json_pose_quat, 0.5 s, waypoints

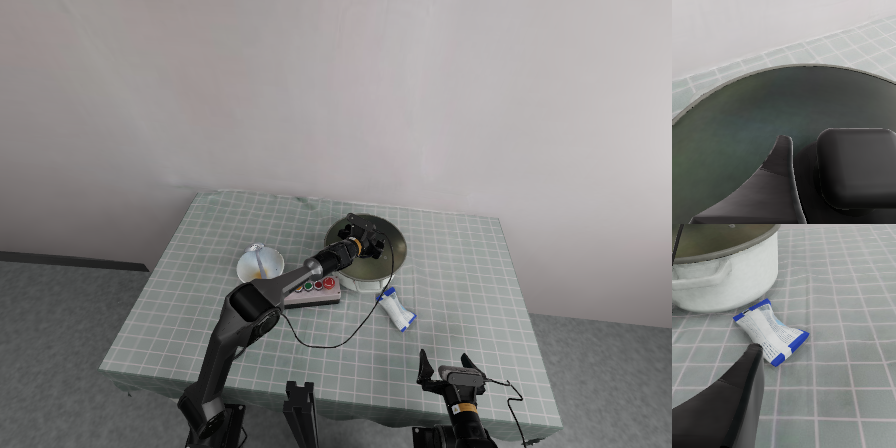R 165 -262 139, 95 11 -29, 6 -99 -16, 100. L 499 -72 162, 76 -42 -49, -49 -87 -1, 76. Camera -123 -6 928, 65 4 -76, 10 -99 3
{"right": {"position": [0.165, -0.262, 0.139], "rotation": [0.083, -0.802, 0.021, -0.592], "gripper": 0.100}, "left": {"position": [0.499, -0.072, 0.162], "rotation": [0.124, 0.835, -0.221, 0.488], "gripper": 0.076}}

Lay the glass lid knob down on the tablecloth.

{"left": {"position": [0.504, -0.068, 0.162], "rotation": [0.130, 0.835, -0.216, 0.490], "gripper": 0.055}}
